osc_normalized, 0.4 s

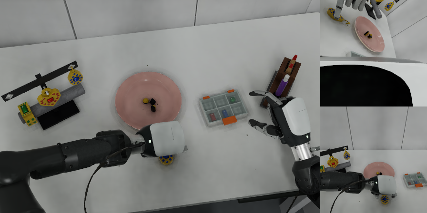R 438 -253 138, 40 86 -31, 68 -5 74, 69, tips -63 108 176, -56 199 166, -41 122 106, -58 127 97, -85 124 93. L 387 -11 34, 21 0 -98, 3 -100 1, 67, tips -4 108 189, -5 196 181, 5 124 115, 23 129 113, 45 130 116. Camera -3 63 1093, 45 -7 -89, -14 -99 0

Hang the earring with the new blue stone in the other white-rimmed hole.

[0.000, 0.000, 0.000, 0.000, 0.000, 0.000, -0.51, 0.000, 0.000, 0.000, 0.000, 0.000, 0.000, 0.000, 0.000, 0.000, 0.000, 0.000, 0.000, 0.000, 0.000, 0.000, 0.016, -0.002, -0.058, 0.000, 0.000, 0.000, -0.34, 0.000, 0.000, 0.000, 0.000, 0.000, 0.000, 0.000, 0.000, 0.000, 0.000, 0.000, 0.000, 0.000, 0.000, 0.000]
